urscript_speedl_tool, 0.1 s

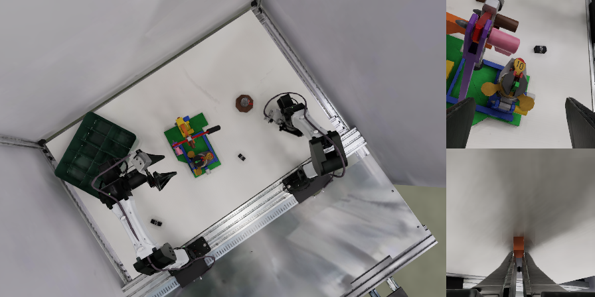R 344 1413 179, 24 97 -10, 42 -1 91, 7. L -196 1145 30, 80 28 53, 60 -36 -72, 75. Camera 1425, 0 100 8, 100 0 0

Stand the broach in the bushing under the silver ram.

speedl(in_tool([0.041, 0.007, -0.087, 0.00, 0.22, 0.05]), a=5) # right
rq_move(255) # right
speedl(in_tool([0.000, 0.000, 0.000, 0.00, 0.00, 0.00]), a=5) # left
rq_move(30) # left
